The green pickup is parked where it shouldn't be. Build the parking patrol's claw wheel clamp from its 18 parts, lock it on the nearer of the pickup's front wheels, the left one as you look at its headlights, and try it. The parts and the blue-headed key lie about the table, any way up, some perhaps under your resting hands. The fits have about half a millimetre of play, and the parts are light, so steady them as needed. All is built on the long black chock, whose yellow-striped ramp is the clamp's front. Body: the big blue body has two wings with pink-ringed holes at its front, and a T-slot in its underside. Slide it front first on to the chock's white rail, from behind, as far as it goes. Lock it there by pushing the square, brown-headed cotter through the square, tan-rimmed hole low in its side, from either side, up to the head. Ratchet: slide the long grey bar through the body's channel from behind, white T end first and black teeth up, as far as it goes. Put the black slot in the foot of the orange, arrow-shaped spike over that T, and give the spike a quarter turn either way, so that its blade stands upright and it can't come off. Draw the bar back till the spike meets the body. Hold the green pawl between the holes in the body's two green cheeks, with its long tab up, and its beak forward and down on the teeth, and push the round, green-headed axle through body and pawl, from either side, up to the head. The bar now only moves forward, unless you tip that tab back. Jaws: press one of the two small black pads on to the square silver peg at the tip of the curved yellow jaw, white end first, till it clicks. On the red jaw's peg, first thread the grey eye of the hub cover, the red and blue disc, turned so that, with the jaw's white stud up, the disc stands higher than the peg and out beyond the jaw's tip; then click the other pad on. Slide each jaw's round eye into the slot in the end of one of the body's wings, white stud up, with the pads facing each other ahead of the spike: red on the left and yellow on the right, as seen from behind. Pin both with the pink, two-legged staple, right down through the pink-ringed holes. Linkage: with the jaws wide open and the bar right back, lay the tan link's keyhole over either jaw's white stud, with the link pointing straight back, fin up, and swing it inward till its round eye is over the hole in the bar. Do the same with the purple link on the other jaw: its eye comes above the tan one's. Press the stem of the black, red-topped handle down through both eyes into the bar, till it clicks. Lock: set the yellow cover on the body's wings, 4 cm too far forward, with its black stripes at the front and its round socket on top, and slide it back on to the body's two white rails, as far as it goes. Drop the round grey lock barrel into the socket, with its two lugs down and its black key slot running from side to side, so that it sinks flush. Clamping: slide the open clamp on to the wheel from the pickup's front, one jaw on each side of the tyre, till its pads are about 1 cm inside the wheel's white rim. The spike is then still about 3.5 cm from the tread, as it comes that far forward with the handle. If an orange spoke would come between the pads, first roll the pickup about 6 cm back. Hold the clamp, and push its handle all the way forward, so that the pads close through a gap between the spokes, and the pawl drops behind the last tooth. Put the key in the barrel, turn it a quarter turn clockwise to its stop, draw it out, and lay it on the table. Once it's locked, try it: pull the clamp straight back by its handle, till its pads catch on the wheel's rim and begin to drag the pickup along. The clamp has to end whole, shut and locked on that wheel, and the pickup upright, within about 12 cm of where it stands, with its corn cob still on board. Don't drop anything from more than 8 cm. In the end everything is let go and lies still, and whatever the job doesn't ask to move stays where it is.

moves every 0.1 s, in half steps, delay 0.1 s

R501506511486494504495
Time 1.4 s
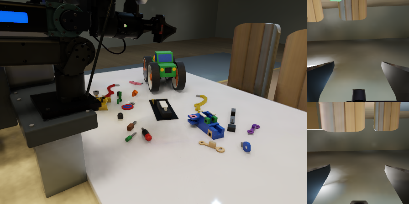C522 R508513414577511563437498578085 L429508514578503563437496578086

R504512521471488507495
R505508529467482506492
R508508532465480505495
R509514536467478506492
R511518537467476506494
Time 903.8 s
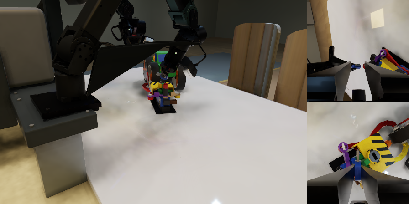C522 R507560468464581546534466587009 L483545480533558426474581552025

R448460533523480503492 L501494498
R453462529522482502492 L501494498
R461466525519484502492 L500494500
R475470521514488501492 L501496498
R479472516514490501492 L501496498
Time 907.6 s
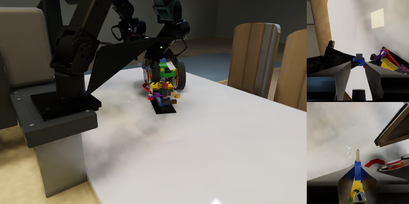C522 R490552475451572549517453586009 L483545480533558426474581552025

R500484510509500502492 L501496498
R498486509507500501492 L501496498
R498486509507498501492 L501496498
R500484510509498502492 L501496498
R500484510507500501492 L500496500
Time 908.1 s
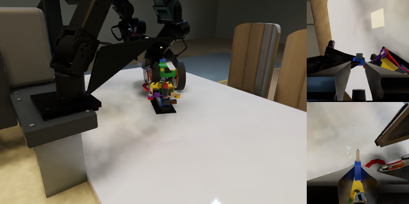C522 R490552475451572549517453586009 L483545480533558426474581552025

R500484510507500501492
R500484510507500501492
R500484510507498501492
R500484510507498501492
R500484510509500502492
R500484510509500502492
R498484509507500501492
R500484510507498501492
R500484510507498501492
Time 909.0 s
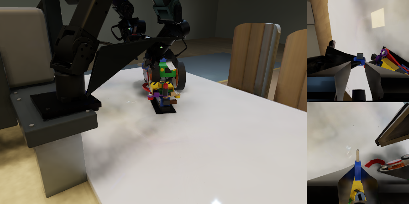C522 R490552475451572549517453586009 L483545480533558426474581552025

R500484510507500501492
R500486510509500502492
R498486509507498501492
R500484510507498501492
R500484510507500501492
R500484510510500500492
R498486509507500501492
R500484510507498501492
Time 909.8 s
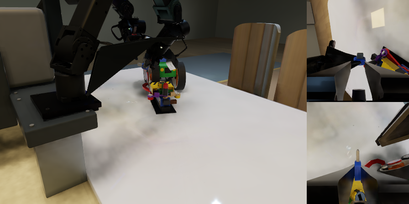C522 R490552474451572549517453586009 L483545480533558426474581552025

R501482511507498501492
R501482511509500502492
R500486510509500502492
R498486509507500501492
R497484510507498501492
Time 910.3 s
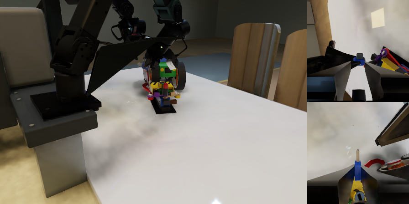C522 R490552475451572549517453586009 L483545480533558426474581552025

R498484512507498501492
R500484510507500501492
R500484510509500502492
R500486510507500501492
R500484510507498501492
R500484510507498501492
R500484510507500501492 L506512489
R500486510507500501492 L509522482496500499500
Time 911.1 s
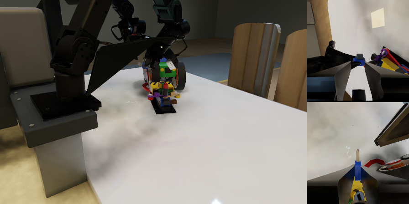C522 R490552475451572549517453586009 L483545480533558426474581552025

R498486509507500501492 L508522483
R498486509507498501492 L507522485
R500486510507498501492 L509520486497500503500
R500484510507500501492 L507520485
R500484510507500501492 L504516488
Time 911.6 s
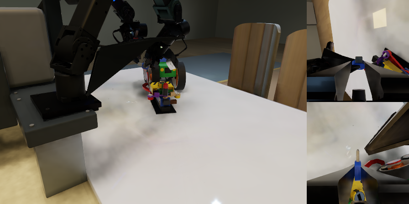C522 R490552475451572549517453586009 L485548477533556424475583551025

R498486509507500501492 L506514489
R498486509507498501492 L504516488
R500484510507498501492 L503516487496500502500
R500484510507500501492 L503514490
R500484510509500502492 L502510494
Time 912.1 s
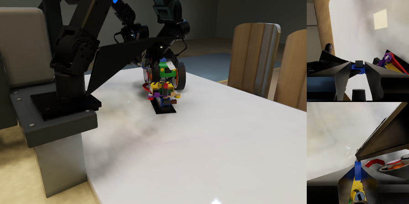C522 R490552475451572549517453586009 L486550474532556423475583550025

R500486510507500501492 L503508497
R500484510507498501492 L501506498502498501482
R500484510507498501492 L500506497502498501482
R500484510507500501492 L498506499502500501491
R500486510509500502492 L500506500502500501494
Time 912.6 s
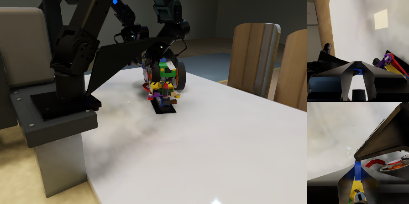C522 R490552474451572549517453587009 L487551474533555423475583549013

R500486510510500500492 L500506500502500501494
R500484510510500500492 L500504500500500500494
R501484511507500501492
R500484510507498501492
R500484510507498501492
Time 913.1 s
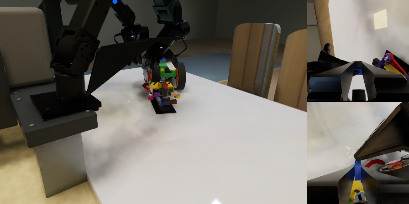C522 R490552474451572549517452586009 L487551474533556424475583550013

R498484512507500501492 L500504497
R498484512507500501492
R500484513507500501492
R500484513507498501492
R500484510507498501492
R498484512509498502492
R498484512509500502492
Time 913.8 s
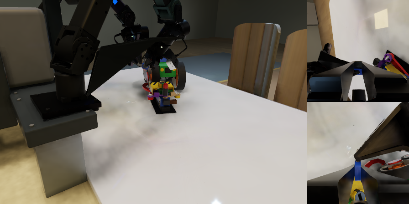C522 R490552474451572549517453587009 L487551473533555423475583549013

R498484512509500502492
R498484512509500502492
R498484512510498500492
R498482512510498500492
R498482512509500502514
R498484512509500502510
R498484512509498502506
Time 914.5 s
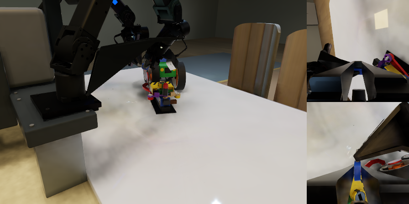C522 R490552475451572549517452586014 L487552473533555423475583549013

R499488507
R499488507
R499488507
R499490507
R499490507
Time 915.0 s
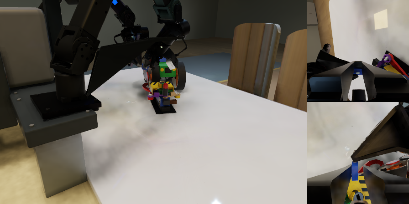C522 R490551475451571550517451586018 L487552474533555423475583549013

R499490507
R499490507
R499490507
R499490507
R499490507
R499490507
R499490507
R498490506
R499492504
R499492504
R499492504
R499492504
R499492504
R499492504
R499494504
R499494504
R498494506
R496494505
R499494504
R505488494500500500500
R510482488
R514482483498502499500
R513488487
R513492487
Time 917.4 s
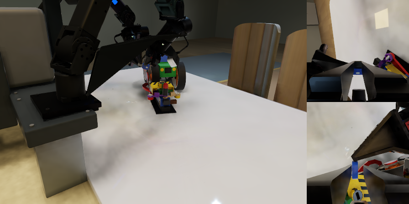C522 R491548473450570550517451586018 L487551473533555423476584549013

R513496487495500496500
R515496484493500497500
R512506476490502497500 L504494501
R509510473487502497500 L504492501
R506512477490502497500 L504492498
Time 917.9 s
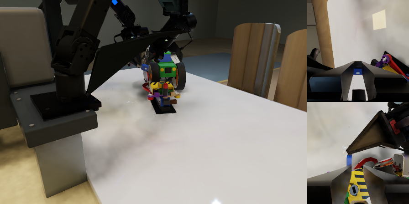C522 R494545473450569552517449584018 L486552473532557424474582550013

R502514481490500497500 L506492499
R503516484490500497500 L506492499
R503516484490500497500 L506492499
R503516487490502497500 L504492498
R503518487490502497500 L504492498
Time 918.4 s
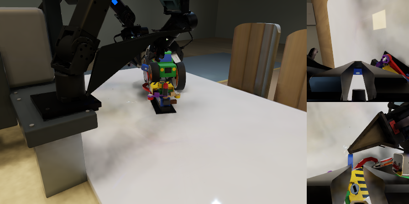C522 R494544472450569552517449585018 L486552473532557424474582550013

R503518487490502497500 L503494500
R501518486490502497500 L503494500
R501518486490502497500 L503494500
R501518486490502497500 L503494500
R501518486490502497500 L503494500
R503518487490502497500 L503496500
R503516487490502497500
R504516485490502497500
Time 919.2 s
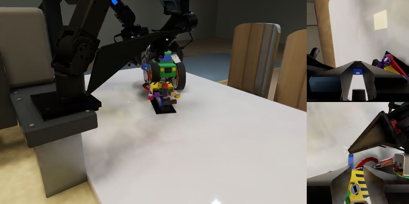C522 R494544472450569552517450585018 L486552473532556423474583549014

R503516487490502497500
R503516487490502497500 L497502500506506487490
R503516487490502497500 L493508502510512472490
R503516487490502497500 L490510502515516463490
R503516487490502497500 L489508504517518460490
R497520482497486500500 L490506502517518460490
R490522477505470504500 L490506502517518460490
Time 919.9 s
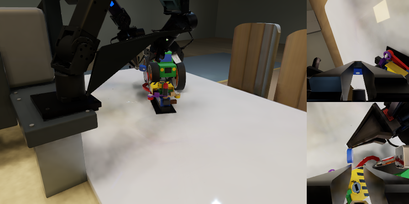C522 R495545471450571550516451586018 L484554473536555425497582558013

R483518476514462509500 L489504501517518460490
R482512478520460511500 L489504501518518458490
R485506480527464511500 L487504500518518458490
R485502483530466514500 L487502500518518458490
R487498487533470514500 L487502500520518459490
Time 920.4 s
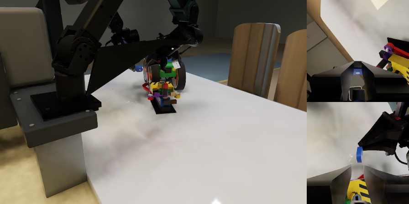C522 R493548467434561543497440580018 L480556473542553426529569566013

R486496489536472513500 L486500499520518459490
R479498494537476515500 L484500497520518459490
R474500500537478515500 L484500497520518459490
R475504505525488510500 L493498499513512474490
R477502507512494504500 L500496500504504488490
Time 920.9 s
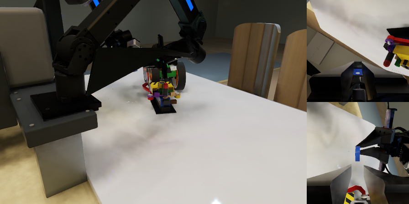C522 R490549466421543543491421561018 L476557473547550428555547569014

R480504509 L501496498
R484504507 L501496498
R487504507
R487502507
R487502507
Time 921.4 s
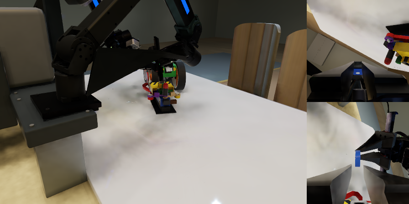C522 R486551467419541543490419558018 L476557473548550428557544569014

R491498505
R495496503
R497496500
R497496500
R497496500
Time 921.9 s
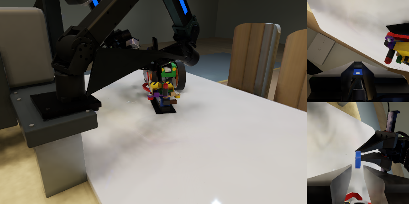C522 R485551468420541543490419558018 L476557473548549428557545569014

R496496499
R496496499
R497496500
R497496500
R497496500
R497496500
R497496500
R497496500
R497496500
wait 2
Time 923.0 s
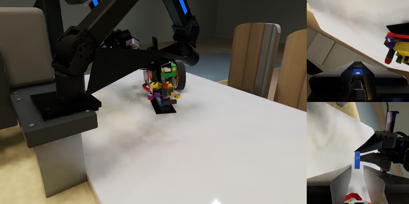C522 R485551468419540543490419558018 L476557473548549428557545569014

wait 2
R489504504
R481508508497500500500
R480510512
R487510510498500499500
R491508508
R491508508
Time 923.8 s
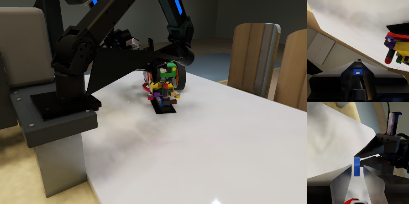C522 R481552470419541542491420559018 L476557473548549428557545569014

R490508510
R490508510
R494504508
R499502504
hold
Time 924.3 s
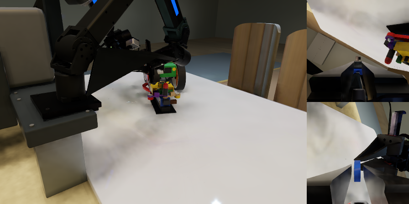C522 R478554471419541542491420559018 L476557473548549428557545569014

R502502501501500498482
R502502501501500498482
R503500503501500498492
R503500503501500498492
R502500501501500498492
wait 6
L499500502500500500514
L499502502500500500510
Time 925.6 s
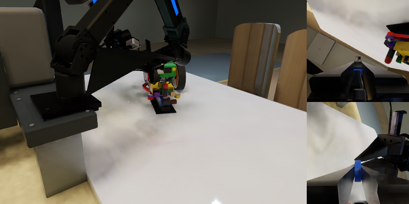C522 R478554471419541542490420560009 L476557473549549428557544569015

L498502499500500500507
L500500500
hold
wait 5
L490490512
L481482526
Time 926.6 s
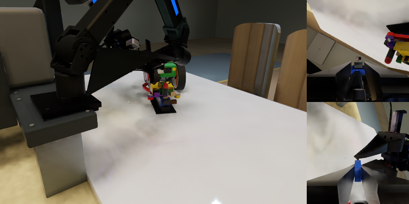C522 R478554471419542542490420559009 L476557473549549428557544569023

L478476531
L477478528
L484486513
L492494504
hold
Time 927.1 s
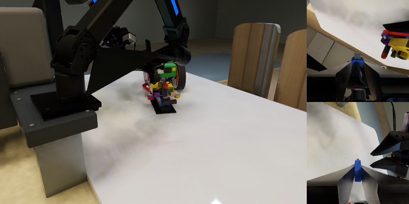C522 R478554471419542542490420559009 L472553479549550428557544569023

hold
hold
hold
R506512505486498491492 L488494518511492506500
R512522507474496484492 L474490538522484510500
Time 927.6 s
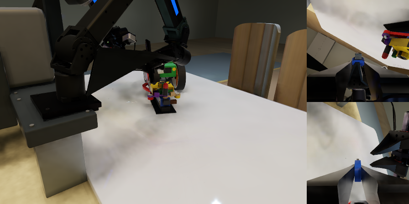C522 R479554471420542542489421560009 L472552479549550428557544570023

R515530507466498478492 L463492555530476517500
R516534503463500475492 L456498557531474520500
R522532505463502473492 L451500558529474521500
R526530506464504471492 L448500558529472521500
R529526505466508472492 L445500556531470520500
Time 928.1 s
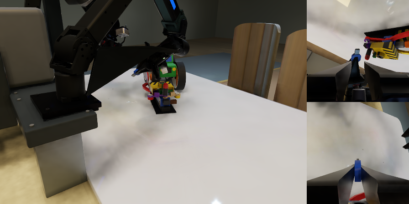C522 R483559474429565528474440576009 L463548491553568450540532586023

R532524505467510471492 L442500556531470520500
R536520506468512469492 L441498557528470520500
R538518507470514468492 L438498555528468520500
R539514509472516467492 L433500551528468520500
R541510510474516466492 L433498551529468518500
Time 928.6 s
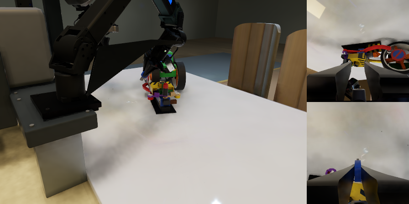C522 R490562476449584515468465588009 L449547502551583480516514598023

R542506511476518466492 L431498550527466517500
R544502510479520465492 L428496547527466517500
R544500510482520465492 L429496543525466517500
R541498510485520467492 L436496538521470515500
R533500506487516474492 L450498529517476511500
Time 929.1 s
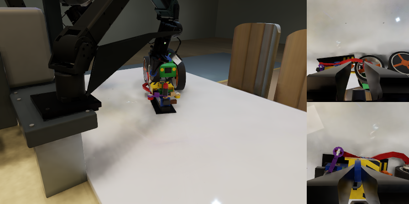C522 R499561480473596507473485595009 L434545512542590509492494599023

R531498507490516477492 L457500524515480510500
R529498505492514478492 L464498522514482509500
R528496507492514478492 L466498519512484507500
R525498504492512481492 L473498517511486506500
R517502501494508488492 L482498513507490503500
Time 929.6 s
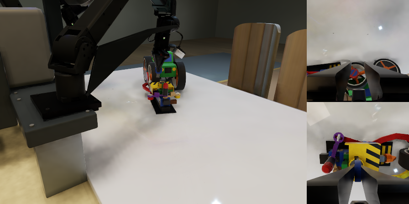C522 R504559482489599504480494598009 L425544516535591523480483597023

R516510500496508489492 L490498510504492501500
R514516501496508489492 L494500508
R516520503497506487492 L497500507
R515522504499506489492 L497500507
R517520504499506489492 L497498507
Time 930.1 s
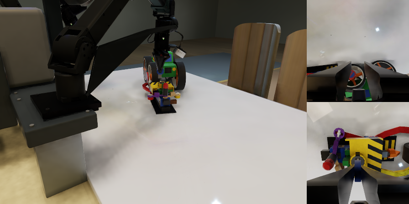C522 R506561482495600502484497599009 L424544516534591525478482596023

R516514503498506490492 L497498507
R510510500498504493492 L498498506
R509506502498504493492 L499498507
R509504502499504494492 L497500507
R510504500 L497500507
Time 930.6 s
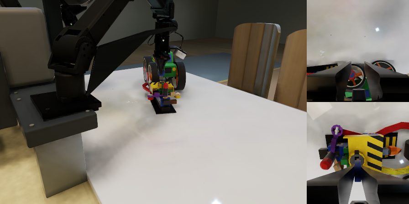C522 R507562483497600502485498599009 L424544516534591525478482596023

R510506500 L499498507
R508506499 L499498507
R508506499 L498498509
R508504499 L498498509
R510502500 L498498509
R510502500 L498498509
R510502500 L498498509
R510502500 L499498507
R510502500 L498498509
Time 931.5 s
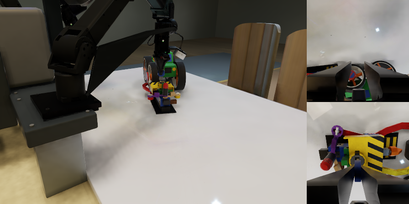C522 R507563483497600502485498599009 L424545516534591525478482596023

R510502500 L499498507
R510502500 L501498506
R510502500 L501498506
R510502500 L499498507
R510502500 L499498507
R507502501 L501498506
R506502499 L501498506
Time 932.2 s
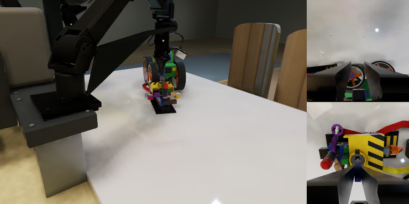C522 R507563483499600501486498599009 L424545516533591525477482596023

L501498506
L501498506
L501498506
L499498504
hold
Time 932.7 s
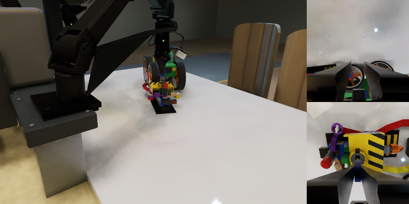C522 R508563483499600501486499599009 L424544517533591526477481595023

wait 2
R499506502500498497492
R497510500499498494492
R496508499
R496502502
R500496503
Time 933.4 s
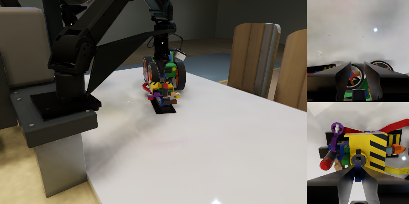C522 R507565483501600501486500599009 L424544517533590526476481595023

R500496503
R499496502
R499496502
R500494503
R499496502
R499496502
R500496503
R499496502
R499496502
R499496502
R499494502
R499496502
R499496502
R499496502
R499496502
R499494502
R499496502
R499496502
R499496502
R499496502
R499496502
R499496502
R499494502
R499494502
R499496502
R500496503
R499494502
R499494502
R499496502
R500496503
R500496503
R499494502
R500494503
R500496503
R500494503
R500496503
R500496503
R499496502
R499496502
R499496502
R499496502
R499496502
R499496502
R499496502
R499496502
R499500502
R502504501
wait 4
